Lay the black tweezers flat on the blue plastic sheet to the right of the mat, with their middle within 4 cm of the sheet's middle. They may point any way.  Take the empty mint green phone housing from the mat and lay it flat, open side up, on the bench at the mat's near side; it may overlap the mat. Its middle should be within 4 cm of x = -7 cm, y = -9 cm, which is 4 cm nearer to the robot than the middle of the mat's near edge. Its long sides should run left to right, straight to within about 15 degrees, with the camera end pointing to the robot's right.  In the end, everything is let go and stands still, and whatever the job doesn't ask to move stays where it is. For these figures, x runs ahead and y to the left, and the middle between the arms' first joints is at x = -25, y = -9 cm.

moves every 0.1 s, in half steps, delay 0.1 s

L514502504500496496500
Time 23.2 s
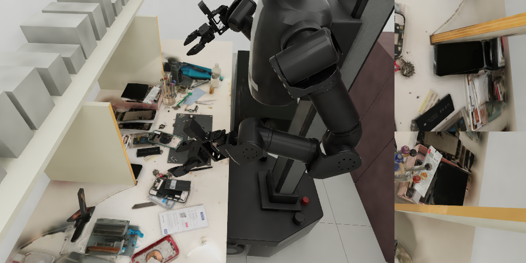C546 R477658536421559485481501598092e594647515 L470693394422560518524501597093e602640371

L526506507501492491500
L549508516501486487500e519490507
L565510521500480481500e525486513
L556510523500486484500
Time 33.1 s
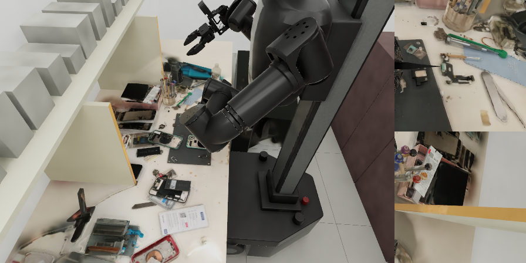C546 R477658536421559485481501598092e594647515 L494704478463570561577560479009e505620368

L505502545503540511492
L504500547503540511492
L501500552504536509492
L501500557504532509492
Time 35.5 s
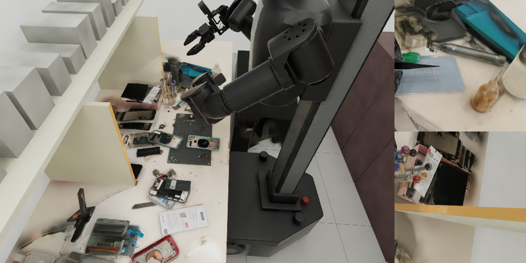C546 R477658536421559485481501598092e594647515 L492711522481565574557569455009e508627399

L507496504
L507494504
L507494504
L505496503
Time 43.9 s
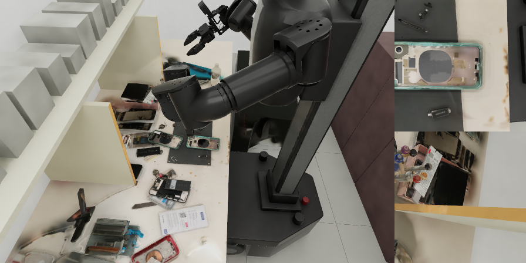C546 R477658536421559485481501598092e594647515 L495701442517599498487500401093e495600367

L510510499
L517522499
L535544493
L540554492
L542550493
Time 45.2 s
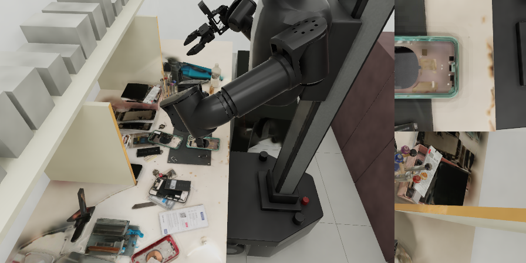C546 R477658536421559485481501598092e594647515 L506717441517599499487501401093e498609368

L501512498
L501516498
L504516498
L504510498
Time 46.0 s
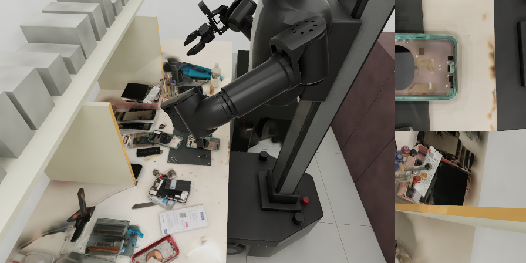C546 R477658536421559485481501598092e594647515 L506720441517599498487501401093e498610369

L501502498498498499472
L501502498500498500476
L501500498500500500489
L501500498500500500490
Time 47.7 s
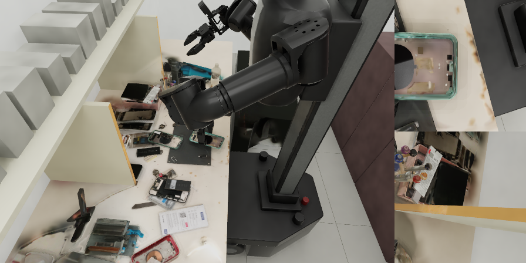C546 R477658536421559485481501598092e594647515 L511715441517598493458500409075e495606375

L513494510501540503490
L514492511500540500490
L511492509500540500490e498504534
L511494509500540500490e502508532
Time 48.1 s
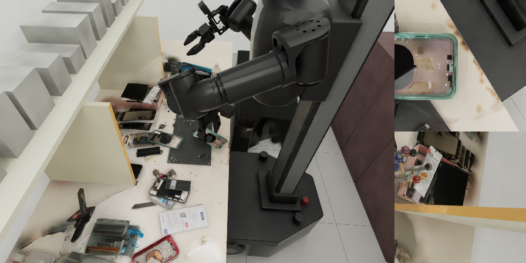C546 R477658536421559485481501598092e594647515 L514714442514598489436500423075e494604381

L515496514502538501490
L516496517502540501490
L516498512500540500490
L513502510500540500490e507516535
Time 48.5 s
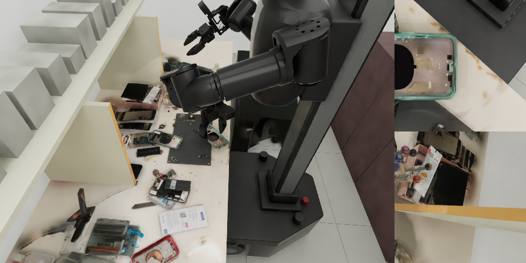C546 R477658536421559485481501598092e594647515 L518714444509598485415500448075e494606389

L513502510500540500490e512522531
L517502515501538498490
L517500518503540499490
L516500512502540501490
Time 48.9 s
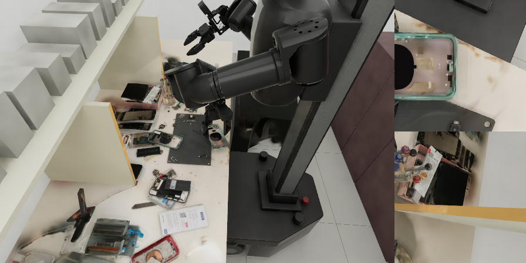C546 R477658536421559485481501598092e594647515 L520715445505598483403500475075e496609396

L520502510500540500490e517526527
L519504511500540500490e520532524
L517510515501526498490
L512510512501514498490
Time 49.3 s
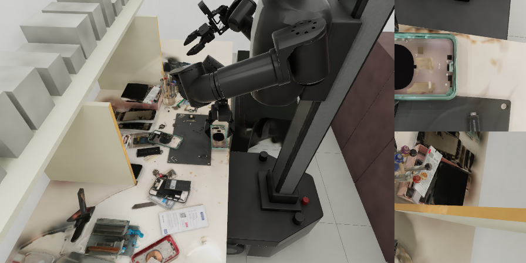C546 R477658536421559485481501598092e594647515 L523716445500598482400500499075e498612401

L505512508500510500490
L505508508501508498490
L504508509e506508501
L500508507
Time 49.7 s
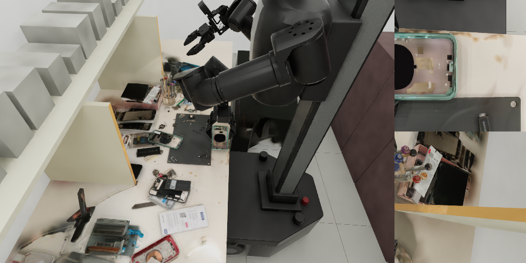C546 R477658536421559485481501598092e594647515 L524719446499598482400500507075e501616402

L500510504
L501504505
L500500504
L500500504
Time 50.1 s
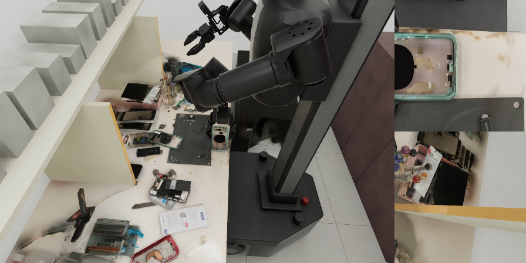C546 R477658536421559485481501598092e594647515 L524721446500598482400501507075e502617402

L500500504
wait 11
L500500504502500501518
L500500504502500501518
L498500503502500501515
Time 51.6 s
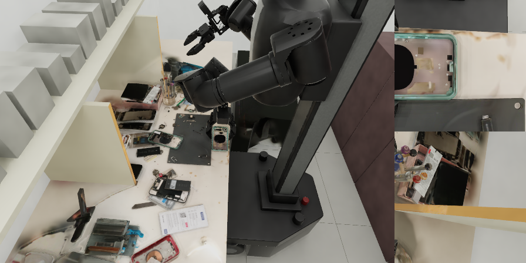C546 R477658536421559485481501598092e594647515 L524721446500598483400501507081e502617402

L499498502500500500507
hold
hold
hold
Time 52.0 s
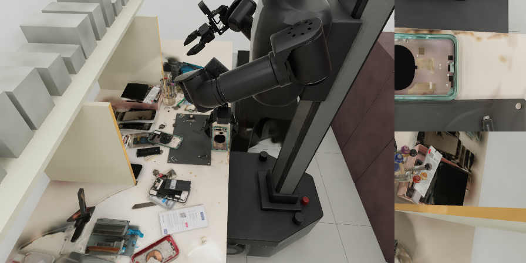C546 R477658536421559485481501598092e594647515 L524721447499599483400501507093e501617402

hold
L499484502
L499470502
L500442512
L502422520
L497430528
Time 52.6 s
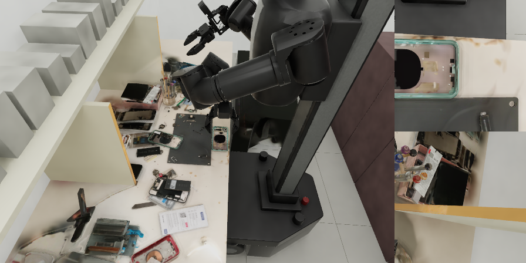C546 R477658536421559485481501598092e594647515 L524710448499598482400500507093e500615402

L501448529
L507476516
L507496507
hold
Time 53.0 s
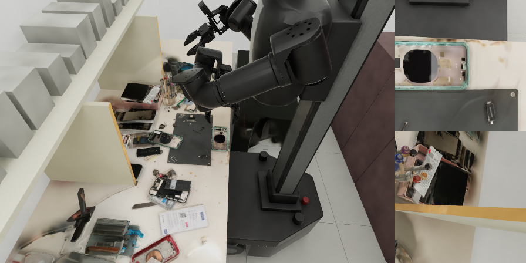C546 R477658536421559485481501598092e594647515 L524703452499599483400500507093e502617403

hold
hold
hold
hold
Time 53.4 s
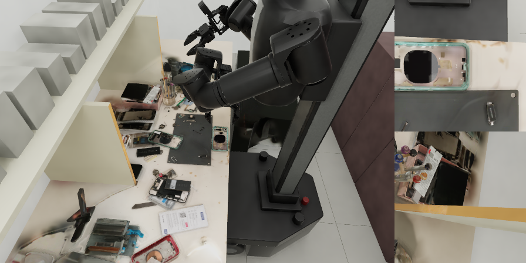C546 R477658536421559485481501598092e594647515 L525703452499599483400500507093e502618403

hold
hold
hold
hold
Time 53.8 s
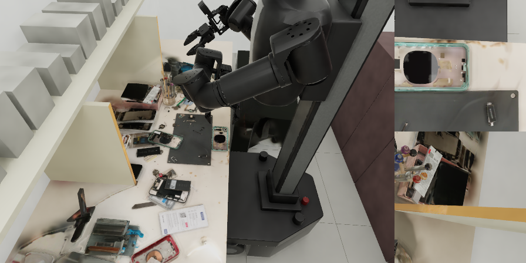C546 R477658536421559485481501598092e594647515 L525703452499598483400501507093e502618403

hold
hold
hold
hold
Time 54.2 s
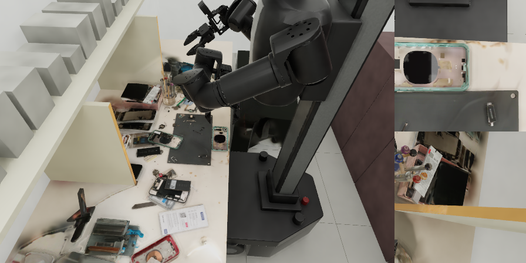C546 R477658536421559485481501598092e594647515 L525703452499598483400501507093e502618403

hold
hold
hold
hold
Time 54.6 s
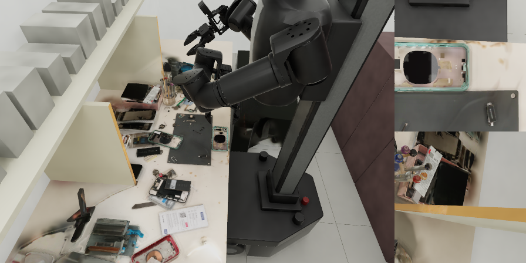C546 R477658536421559485481501598092e594647515 L525703452499598483400501507093e502618403

done
